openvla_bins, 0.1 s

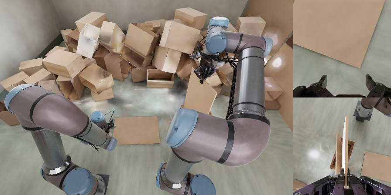R 318 -94 810, 3 74 67, -96 20 -18, 7. L -299 316 1086, 0 66 75, 39 69 -61, 88. Camera 1074, 0 -66 -75

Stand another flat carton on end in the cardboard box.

129 132 129 130 128 128 0 128 125 132 128 131 131 255
